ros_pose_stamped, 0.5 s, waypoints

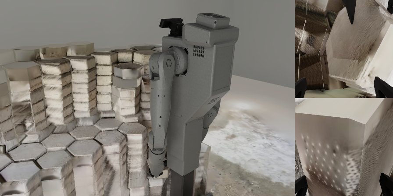R 273 -124 560, 68 35 -64, 56 30 77, 90. L 259 23 642, 65 -62 -44, -60 -5 -80, 89. Camera -1037 1148 1836, 73 -59 -34, -63 -78 0
right_pose: {position: {x: 0.2728, y: -0.1243, z: 0.5601}, orientation: {x: 0.468, y: 0.775, z: 0.360, w: 0.224}}
right_gripper: {position: 0.0900}
left_pose: {position: {x: 0.2586, y: 0.0226, z: 0.6423}, orientation: {x: -0.505, y: 0.682, z: -0.521, w: 0.089}}
left_gripper: {position: 0.0885}

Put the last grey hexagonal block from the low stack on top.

right_pose: {position: {x: 0.2758, y: -0.1207, z: 0.5617}, orientation: {x: 0.469, y: 0.777, z: 0.356, w: 0.221}}
left_pose: {position: {x: 0.2586, y: 0.0227, z: 0.6423}, orientation: {x: -0.506, y: 0.682, z: -0.521, w: 0.090}}
left_gripper: {position: 0.0900}
